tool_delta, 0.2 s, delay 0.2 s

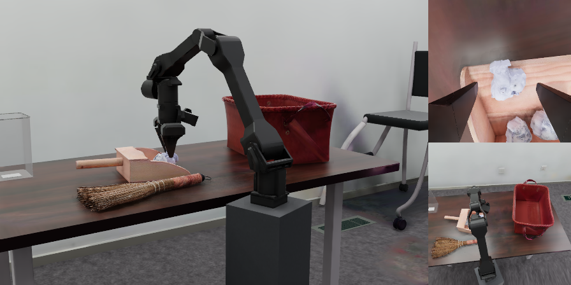R -132 287 1379, 0 100 0, 26 0 -97, 70. Camera 338, 0 19 98, 100 0 0

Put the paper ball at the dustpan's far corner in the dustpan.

R500500517500500500501
